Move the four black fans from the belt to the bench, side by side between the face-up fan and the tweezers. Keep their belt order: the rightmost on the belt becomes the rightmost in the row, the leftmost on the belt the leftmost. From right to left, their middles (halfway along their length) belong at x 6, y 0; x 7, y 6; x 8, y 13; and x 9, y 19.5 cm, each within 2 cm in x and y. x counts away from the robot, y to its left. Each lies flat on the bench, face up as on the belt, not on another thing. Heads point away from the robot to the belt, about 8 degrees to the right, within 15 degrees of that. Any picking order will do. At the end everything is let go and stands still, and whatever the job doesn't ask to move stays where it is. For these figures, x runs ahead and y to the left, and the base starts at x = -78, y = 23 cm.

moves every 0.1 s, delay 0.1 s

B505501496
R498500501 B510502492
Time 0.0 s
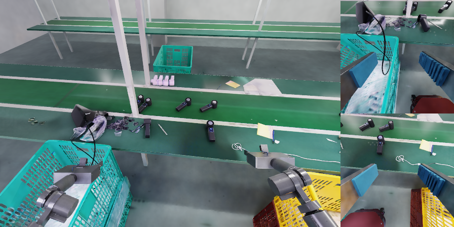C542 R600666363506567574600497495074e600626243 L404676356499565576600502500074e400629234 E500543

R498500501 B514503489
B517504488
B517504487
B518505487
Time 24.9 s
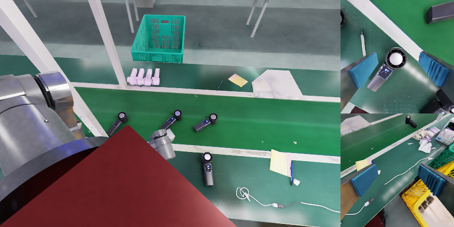C555 R665663264553567552571497430074e586623174 L481698334489597523581495559073e435626282 E543556

L489503511499504504500e501500505
L486504515499506505500e500501507
L483505518500506506500e500501509
L480505520499507507500e500501510
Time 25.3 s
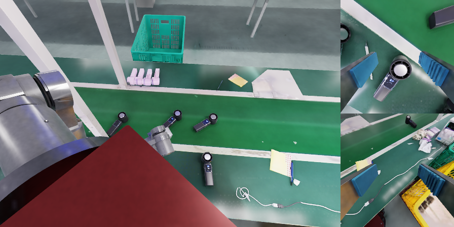C555 R665663264553567552571497430074e586623174 L475699339484596523585501552073e435626284 E543556

L477504522498508508500e501500511
L474504524497508508500e501500512
L472503526497509508500e501500513
L470502526496509509500e501500514
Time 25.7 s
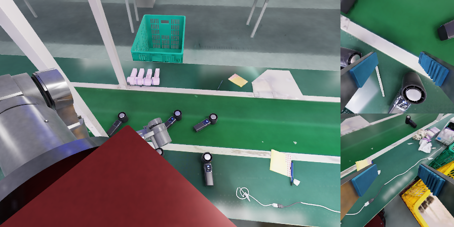C555 R665663264553567552571497430074e586623174 L464701348476594522591514540073e435626289 E543556

L468502526495509509500e501499516
L467501526494509508500e500499516
L465500525493509508500e501499516
L465499524493509507500e501498516
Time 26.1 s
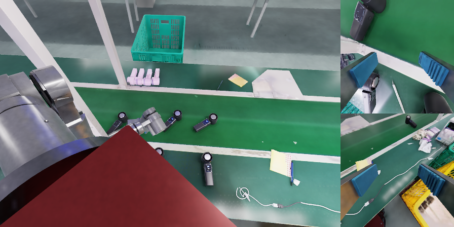C555 R665663264553567552571497430074e586623174 L450702359466592518593529524073e435626296 E543556

L466499523492509505500e501498516
L466498520491508504500e502497517
L467497518491507504500e502497517
L469498516490508502500e502496517
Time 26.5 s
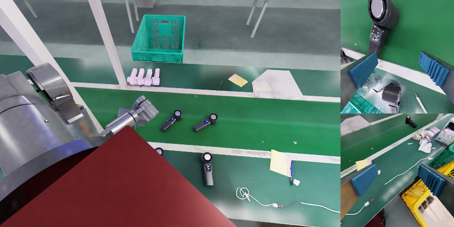C555 R665663264553567552571497430074e586623174 L434702368461591511592539506073e436625303 E543556

L471498513490508500500e502496516
L473498511491507499500e502496516
L476498509491507498500e502495516
L479498507491507496500e502495516
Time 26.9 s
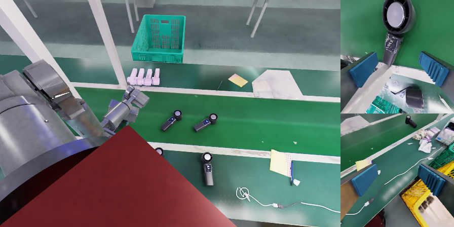C555 R665663264553567552571497430074e586623174 L422701374462592502591538487073e437623310 E543556

L483499505491507495500e502495515
L486500504492507494500e502494515
L489500503493507493500e503495513
L492500502494506493500e503495513
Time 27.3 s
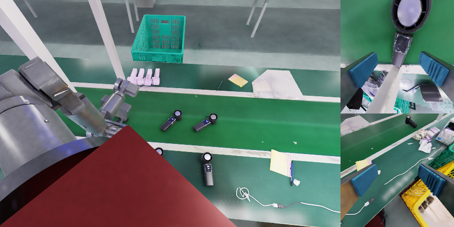C555 R665663264553567552571497430074e586623174 L415701375469595493592528471073e437621317 E543556

L495500502495506492500e502495512
L497501502496506491500e502495511
L499501502497506492500e502495510
L502501502498505492500e502496509
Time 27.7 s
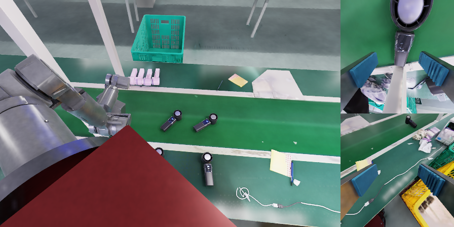C555 R665663264553567552571497430074e586623174 L412701376480597489591514460073e438619322 E543556

L503501501498505493500e501496508
L503501501499504494500e501496507
L503501501499503494500e501497506
L503501501499503495500e501497505
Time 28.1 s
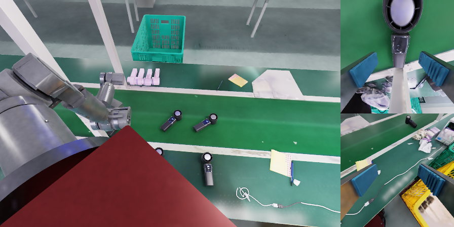C555 R665663264553567552571497430074e586623174 L413702376489599487588503453073e439617325 E543556

L502500501500502497500e501498503
Le501499501
Le500500501
hold
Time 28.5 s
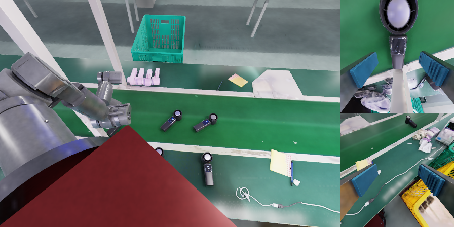C555 R665663264553567552571497430074e586623174 L414702377493599487587500451073e439616326 E543556

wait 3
L501509502e498499502
L501528503500501500500e494497506
L500540501e493496508
L499531499e495497506
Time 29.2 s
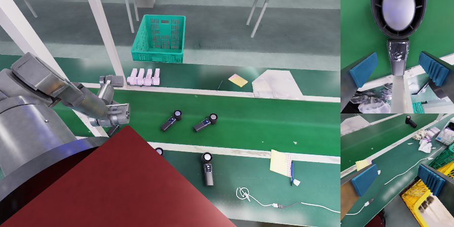C555 R665663264553567552571497430074e586623174 L414710377493599487587500450073e438615328 E543556

L499512500e499499501
hold
hold
hold
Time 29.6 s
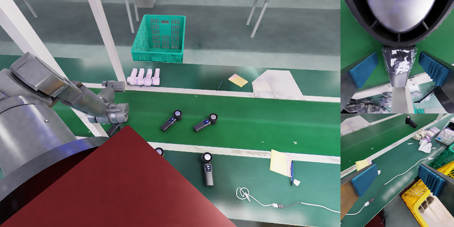C555 R665663264553567552571497430074e586623174 L414716377493599488587500450073e436614330 E543556

hold
L500500500501500500460
L501500500501500500460
L500500499500500500474
L499500500500500500486
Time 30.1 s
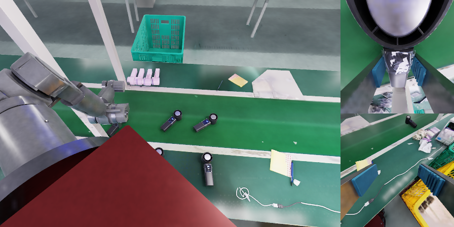C555 R665663264553567552571497430074e586623174 L415715378493599489587500450038e436615330 E543556

L500500500500500500487
L500500500500500500487
L500492500
L500484499
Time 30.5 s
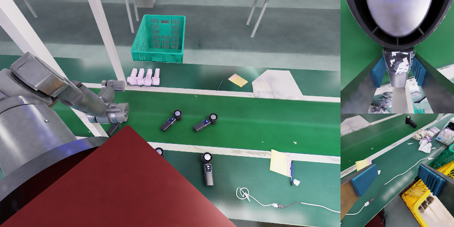C555 R665663264553567552571497430074e586623174 L414715378493599488587500450037e437615329 E543556

L510476498
L520470497
L524469497
L524469497
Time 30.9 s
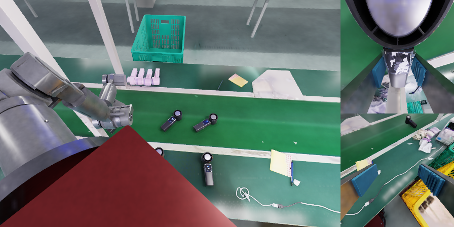C555 R665663264553567552571497430074e586623174 L419704377493599488587500450037e442616325 E543556

L523468497
L523468497
L513483499
L503497499
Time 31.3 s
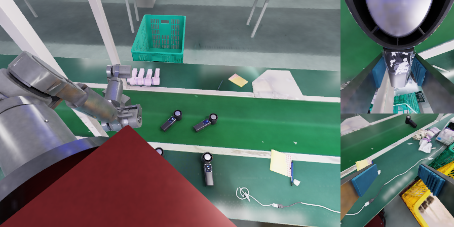C555 R665663264553567552571497430074e586623174 L429691376493599488587500450037e449616323 E543556

L500500499
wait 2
L500499500e500501498
L501499502501499501490e500501498
L503498504502498502490e499502497
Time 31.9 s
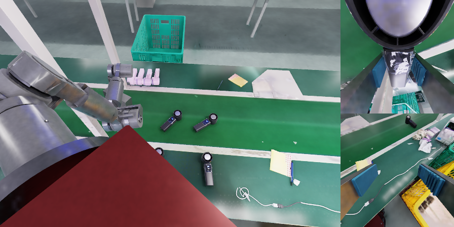C555 R665663264553567552571497430074e586623174 L429690376493599489587500451037e450616323 E543556

L506498505502498502490e498502497
L508498506503497502490e497502497
L510497507504497503490e496503496
L513498507504497503490e495503496
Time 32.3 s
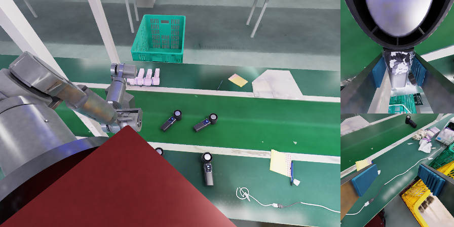C555 R665663264553567552571497430074e586623174 L432689379490599492589506455037e449617322 E543556

L517498507504496502490e495503497
L520498505504495502490e495503497
L524499503504495502490e495504496
L527501500504496501490e494504495
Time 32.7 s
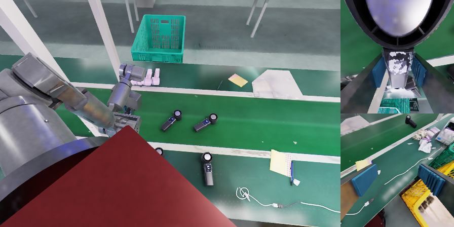C555 R665663264553567552571497430074e586623174 L440688382486599498592512463037e447619320 E543556

L530502496504496501490e494504494
L534503492504495500490e494504493
L537504487503496499490e495504493
L538505482502496498490e495504493
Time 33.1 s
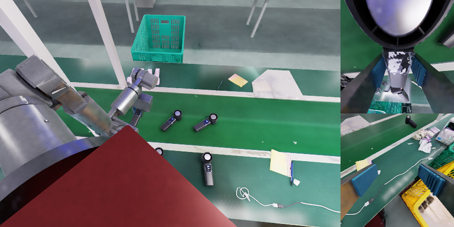C555 R665663264553567552571497430074e586623174 L453689380485599503595515471037e444620317 E543556

L538506477502495498490e494504492
L539507471501496497490e495504492
L538507465499496497490e495504491
L536507461498496497490e496504492
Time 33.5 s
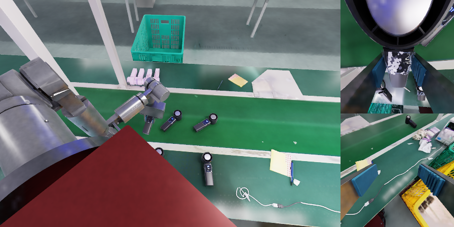C555 R665663264553567552571497430074e586623174 L471692369489599504597512480037e442622314 E543556

L535507458498496496490e495504491
L532507454497496496490e495504491
L528506452496496497490e496503492
L524504451496496498490e497503492
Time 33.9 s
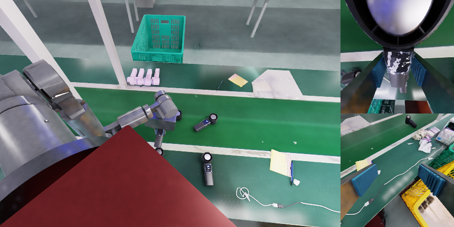C555 R665663264553567552571497430074e586623174 L485695351494600500599506487037e440624311 E543556

L521503452495496498490e497503492
L518503454495497498490e497502493
L514501457495497498490e497502493
L510500461495497499490e497502493
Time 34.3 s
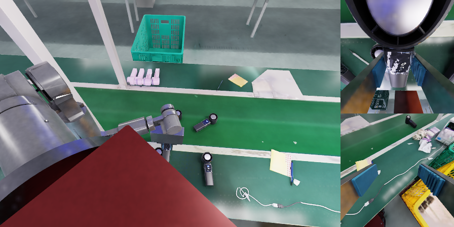C555 R665663264553567552571497430074e586623174 L494696331498600493600502493037e439625308 E543556

L508500466496498499490e498501495
L506499472497499499490e498501496
L504499480497499500490e499501497
L502499489e500500498
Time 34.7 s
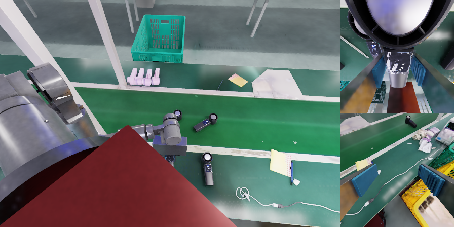C555 R665663264553567552571497430074e586623174 L498696317500599487600500497037e438626305 E543556

L500500496e499500499
hold
hold
hold
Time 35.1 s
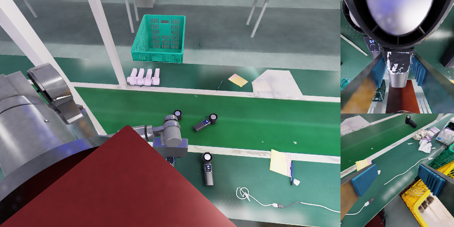C555 R665663264553567552571497430074e586623174 L498696315499599486600500497037e439626305 E543556

hold
L501511500e500500500
L502535500e501500499
L500552500e502500498
L497541500e502500499
L497517499e500500500
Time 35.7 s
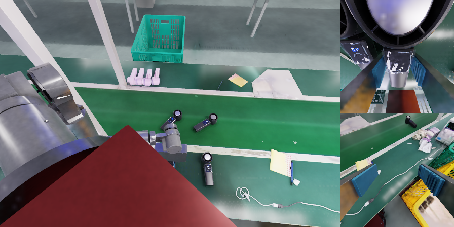C555 R665663264553567552571497430074e586623174 L498712315499599486600501497037e439626305 E543556

L500503500
hold
hold
hold
L500500500500500500521
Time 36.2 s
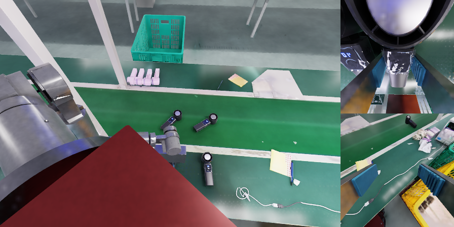C555 R665663264553567552571497430074e586623174 L497714315499599486600500497037e439626305 E543556

L500500500500500500521
L500500500500500500507
hold
hold
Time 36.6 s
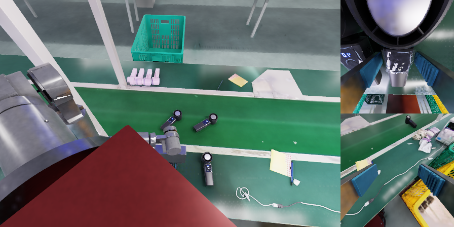C555 R665663264553567552571497430074e586623174 L497714315499599486600500497057e439626305 E543556

hold
L500492500
L500484500
L500472500
L500463499
L500462499
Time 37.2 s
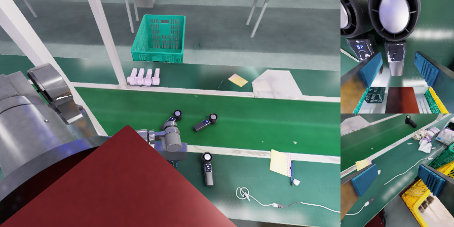C555 R665663264553567552571497430074e586623174 L498704315500599486600500497057e438626305 E543556

L500462500
L500479500
L500496500
hold
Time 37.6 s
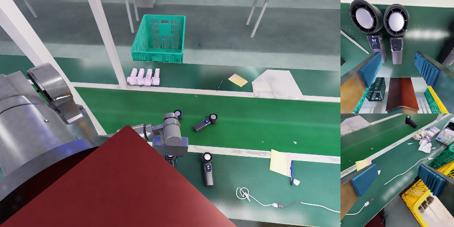C555 R665663264553567552571497430074e586623174 L498693315500599486600500497057e439626305 E543556

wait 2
L500501502e500500501
L502503508501503499500e501499504
L503506517502507498500e502498508
L504509526503509498500e503497512
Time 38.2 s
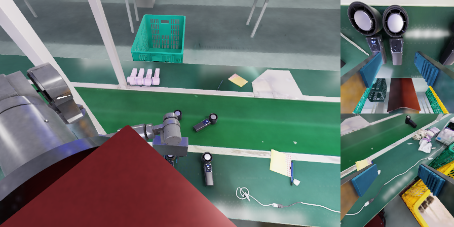C555 R665663264553567552571497430074e586623174 L498694317500599487600499493057e439625306 E543556

L505510533504511498500e504496515
L505511539504513497500e504495517
L505511545505515497500e504494519
L504510550506515497500e505493521
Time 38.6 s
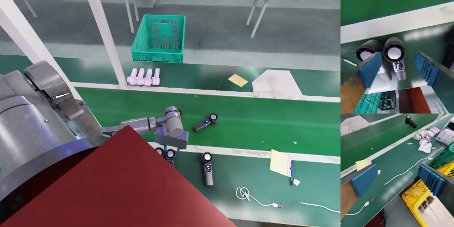C555 R665663264553567552571497430074e586623174 L500699332502600493596496474057e440624313 E543556

L503508553506515497500e504492521
L502506555506515497500e504491521
L501504555506514497500e503491521
L499502554507513497500e502490520
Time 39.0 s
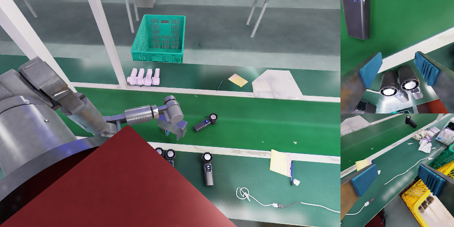C555 R665663264553567552571497430074e586623174 L501703355505600501587496451057e442620322 E543556

L498500551507512497500e502491518
L497499546506511497500e502491516
L496497541505509498500e502492514
L497496534505507499500e503493511
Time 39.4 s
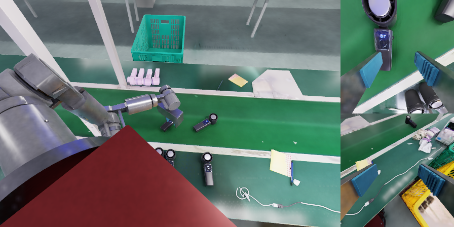C555 R665663264553567552571497430074e586623174 L500703376510599509576498435057e443616329 E543556

L498497524504505499500e501495508
L498498514502503499500e500497505
L499499505e500499502
hold
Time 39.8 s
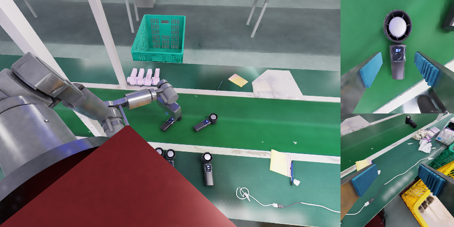C555 R665663264553567552571497430074e586623174 L499702385512599512572500430057e443614332 E543556

hold
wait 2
L501504501e503499501
L501515501e507498501
L501526500e512498501
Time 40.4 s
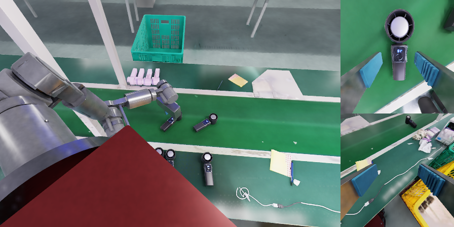C555 R665663264553567552571497430074e586623174 L498704386512598513572500431057e444614333 E543556

L501529500e514497501
L501525499e513497501
L500516499e509498500
L500506500e504499500
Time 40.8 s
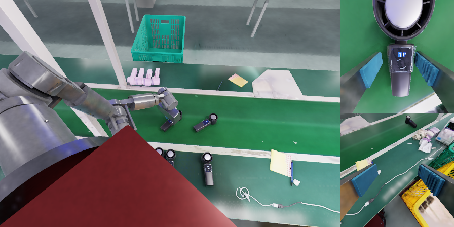C555 R665663264553567552571497430074e586623174 L498715386512599512572500431057e449613333 E543556

hold
hold
hold
hold
L500500500500500500466
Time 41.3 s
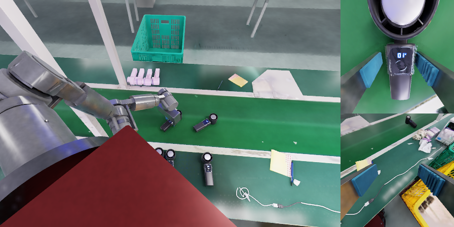C555 R665663264553567552571497430074e586623174 L498716386512598512572500430057e450613333 E543556

L500500500500500500466
L500500500500500500486
L500500500500500500486
L500500500500500500487
L500492499
L500484499
